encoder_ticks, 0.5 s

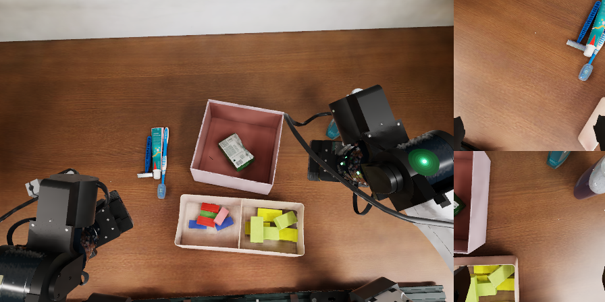R joints 21 72 73 -72 12 27, 259 -190 236, 35 -8 -93, -14 -99 3, 92. L joints -10 48 54 -73 -16 -32, 179 264 212, 42 21 -88, 43 -90 0, 95. Camera 65 22 794, 37 -1 -93, -4 -100 -1
2284,2871,2883,1228,2182,2352,92,1933,2591,2666,1214,1867,1679,95

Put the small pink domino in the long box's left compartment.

2169,2766,2950,1118,2234,2416,95,1933,2591,2666,1214,1867,1679,95
